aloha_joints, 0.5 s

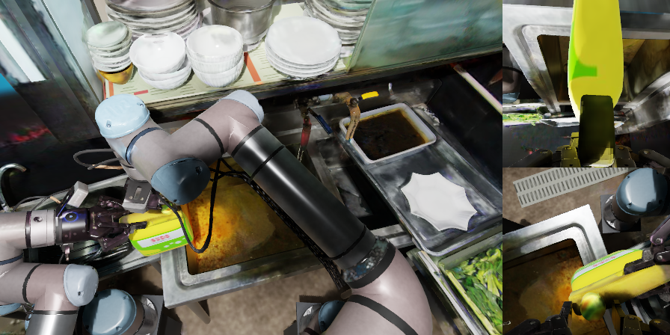R joints 140 -88 72 -74 -90 54, 216 152 449, 1 0 -100, 7 100 0, 46. L joints 91 -149 139 -118 -148 48, 189 216 415, 33 -85 -41, 93 36 0, 30. Camera -88 -48 1087, 55 0 -83, 4 -100 3
[1.581, -2.600, 2.434, -2.067, -2.585, 0.841, 0.34, 2.441, -1.540, 1.253, -1.286, -1.571, 0.949, 0.53]

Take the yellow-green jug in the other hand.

[1.581, -2.600, 2.434, -2.067, -2.585, 0.841, 0.00, 2.441, -1.539, 1.264, -1.293, -1.578, 0.949, 0.53]
